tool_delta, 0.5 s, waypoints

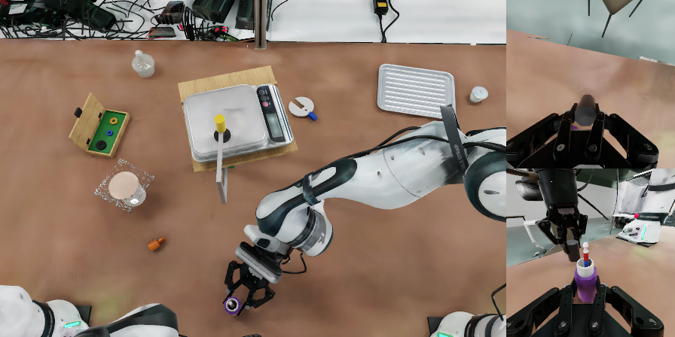R -58 975 65, -55 40 -73, -80 1 61, 41. L -88 951 -58, -4 100 -1, -98 -4 -17, 40. Camera 1023, -1 91 42, 100 1 0

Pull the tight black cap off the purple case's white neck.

R500500500500500500459 L503487516504500503460
